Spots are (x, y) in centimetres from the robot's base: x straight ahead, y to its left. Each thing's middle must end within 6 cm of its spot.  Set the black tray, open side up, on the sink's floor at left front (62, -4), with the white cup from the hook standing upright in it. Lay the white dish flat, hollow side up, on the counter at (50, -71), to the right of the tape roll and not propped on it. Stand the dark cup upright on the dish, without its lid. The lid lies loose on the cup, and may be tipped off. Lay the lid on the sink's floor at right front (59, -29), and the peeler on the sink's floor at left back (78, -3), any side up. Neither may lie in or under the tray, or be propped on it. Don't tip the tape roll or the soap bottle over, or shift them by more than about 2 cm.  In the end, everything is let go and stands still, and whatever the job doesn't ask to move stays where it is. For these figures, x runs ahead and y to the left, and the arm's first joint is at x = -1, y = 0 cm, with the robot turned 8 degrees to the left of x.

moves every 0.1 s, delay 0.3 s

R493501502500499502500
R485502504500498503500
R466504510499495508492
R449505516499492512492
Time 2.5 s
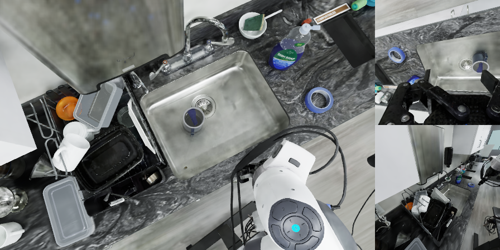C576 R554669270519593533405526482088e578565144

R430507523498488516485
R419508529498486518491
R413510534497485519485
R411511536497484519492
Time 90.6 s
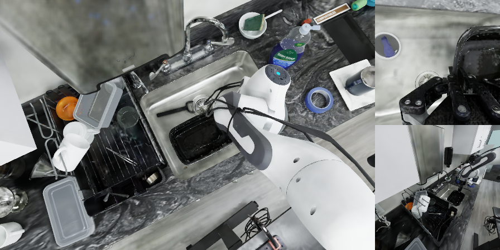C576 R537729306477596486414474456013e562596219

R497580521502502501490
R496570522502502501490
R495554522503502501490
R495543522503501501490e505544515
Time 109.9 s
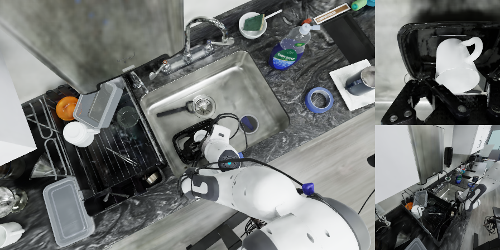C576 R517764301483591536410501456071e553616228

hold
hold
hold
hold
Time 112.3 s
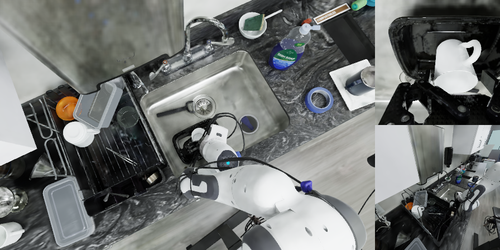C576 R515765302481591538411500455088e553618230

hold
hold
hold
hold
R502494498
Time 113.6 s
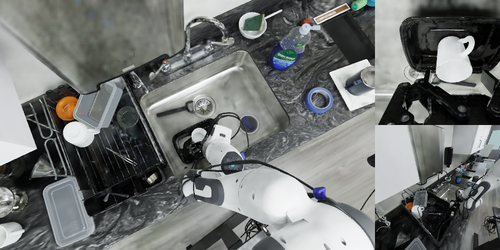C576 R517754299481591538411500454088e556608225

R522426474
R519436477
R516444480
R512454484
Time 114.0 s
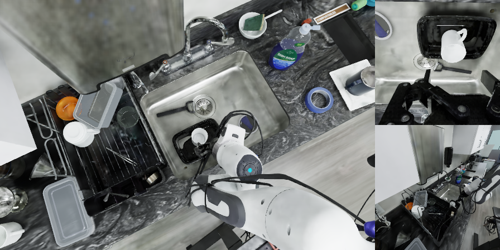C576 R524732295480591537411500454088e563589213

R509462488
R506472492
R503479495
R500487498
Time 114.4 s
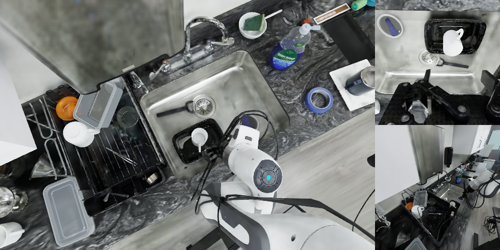C576 R529716289481591537411500454088e567577199

R498492500
R496494502
R496495503
R496495504
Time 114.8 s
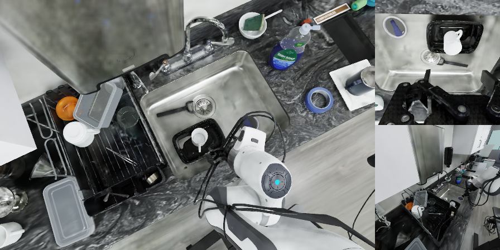C576 R531711287481591536411500454088e569573192

R496495504
R496496504
R497496504
R497498504
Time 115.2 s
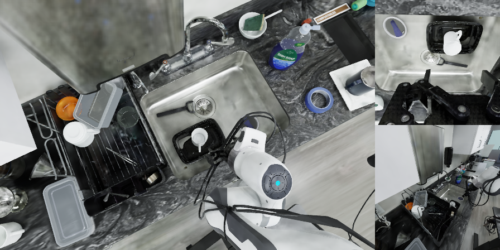C576 R531710287481591536411500454088e569573192

R498499504
R499500503
R499500503
R499501502
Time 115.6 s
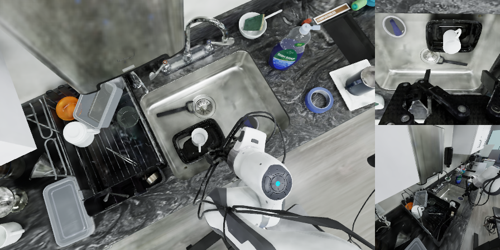C576 R531709287481591537411500454088e569573191

R499501501
R499502501
R499502501
R499502501
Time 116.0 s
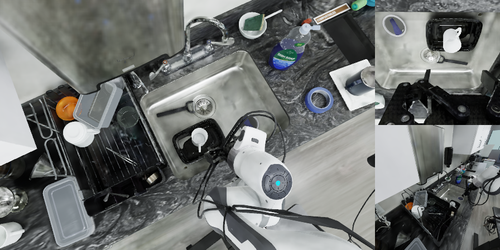C576 R530709288481591537411499455088e569573191

R499502501
R499502500
R499502500
hold
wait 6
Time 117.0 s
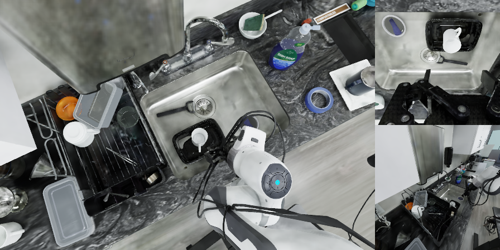C576 R530709288480591537411499455088e569573192

hold
hold
hold
hold
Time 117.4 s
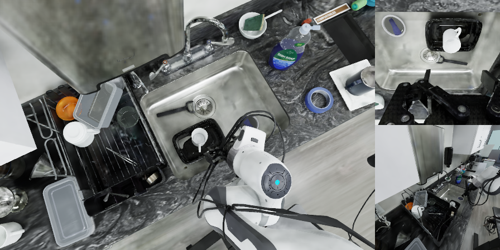C576 R530709288480591537411499455088e569573192

hold
hold
hold
hold
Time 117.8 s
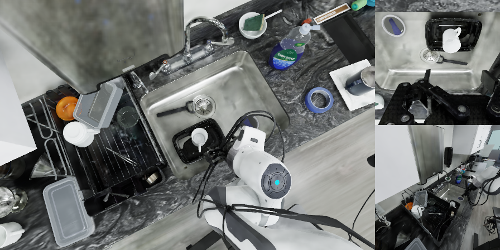C576 R530709288480591537411499455088e569573192

hold
hold
hold
hold
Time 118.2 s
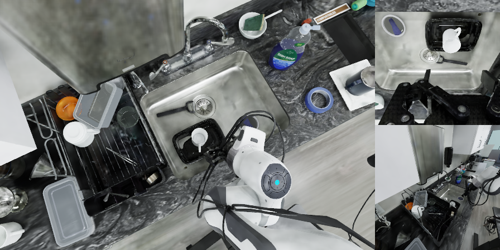C576 R530709288480591537411499455088e569573192

done
